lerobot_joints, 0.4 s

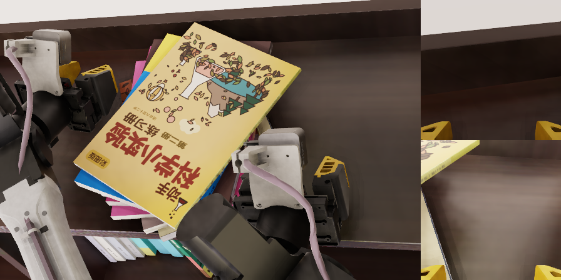R joints 59 122 129 -42 56 26, 393 168 427, 94 -3 -33, -1 -100 7, 49. L joints 36 128 136 -37 43 19, 540 477 427, 92 -17 -35, -17 -98 1, 46. Camera 3 -4 1115, 50 33 -80, 17 -94 -29
{"right_j1.pos": 58.8, "right_j2.pos": 122.4, "right_j3.pos": 128.7, "right_j4.pos": -41.9, "right_j5.pos": 56.3, "right_j6.pos": 26.1, "right_grip.pos": 52, "left_j1.pos": 36.2, "left_j2.pos": 127.6, "left_j3.pos": 136.3, "left_j4.pos": -36.9, "left_j5.pos": 43.5, "left_j6.pos": 19.1, "left_grip.pos": 49}

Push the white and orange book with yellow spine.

{"right_j1.pos": 59.1, "right_j2.pos": 122.0, "right_j3.pos": 130.3, "right_j4.pos": -41.4, "right_j5.pos": 55.8, "right_j6.pos": 27.2, "right_grip.pos": 53, "left_j1.pos": 36.5, "left_j2.pos": 127.9, "left_j3.pos": 136.0, "left_j4.pos": -37.5, "left_j5.pos": 41.3, "left_j6.pos": 19.4, "left_grip.pos": 49}
